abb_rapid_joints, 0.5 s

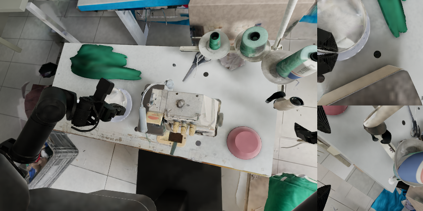R joints 11 -15 -50 -81 31 5 80, 269 -535 115, 49 30 -81, 50 -87 -2, 95. L joints -3 35 -25 -117 67 82 39, 298 173 102, 23 -10 -97, -50 -87 -3, 2. Camera 154 -211 858, 20 26 -94, 5 -96 -26
T_ROB_R: MoveAbsJ [11.2,-15.3,-49.5,-81.4,30.5,5.1,80.0], vmax, fine, tool0;
T_ROB_R: g_MoveTo 94.6;
T_ROB_L: MoveAbsJ [-3.4,35.4,-24.8,-117.5,67.0,81.9,38.9], vmax, fine, tool0;
T_ROB_L: g_MoveTo 2.3;

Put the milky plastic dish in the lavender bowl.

T_ROB_L: MoveAbsJ [-3.7,36.8,-29.6,-114.9,61.6,76.5,34.9], vmax, fine, tool0;
T_ROB_L: g_MoveTo 0.0;
